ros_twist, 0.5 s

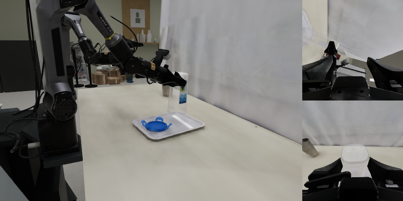R 422 -197 180, 92 12 -38, 11 -99 -4, 63. L 312 -59 269, 82 -56 7, 18 37 91, 99. Camera 48 -833 323, 36 88 -29, 93 -38 0

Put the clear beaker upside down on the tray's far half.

right_twist: {linear: {x: 0.002, y: -0.002, z: -0.016}, angular: {x: -0.03, y: 0.00, z: 0.03}}
right_gripper: {position: 0.057}
left_twist: {linear: {x: 0.000, y: 0.000, z: 0.000}, angular: {x: 0.00, y: 0.00, z: 0.00}}
left_gripper: {position: 0.099}
